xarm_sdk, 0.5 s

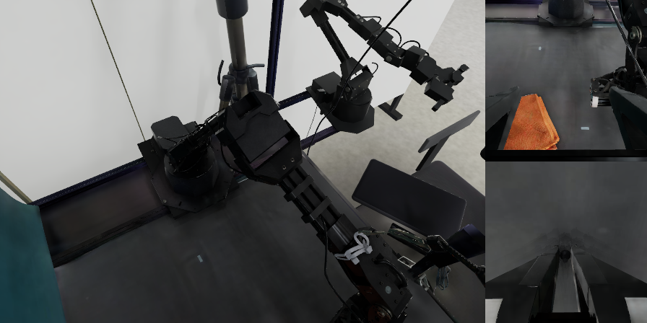R -124 5 20, 0 -1 -100, 100 0 0, 7. L 0 182 275, 0 -98 -20, -100 0 2, 66. Camera 122 -2 712, -30 -52 -80, -86 50 0
right.set_servo_cartesian([-124.1, 5.2, 20.2, -180.0, 0.8, 89.9])
right.set_gripper_position(88)
left.set_servo_cartesian([0.2, 182.0, 274.8, 173.8, -78.5, -83.8])
left.set_gripper_position(850)

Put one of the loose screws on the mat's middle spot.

right.set_servo_cartesian([-124.2, 5.0, 11.8, -180.1, 0.4, 89.8])
right.set_gripper_position(1)
left.set_servo_cartesian([0.2, 182.0, 274.8, 173.9, -78.5, -83.9])
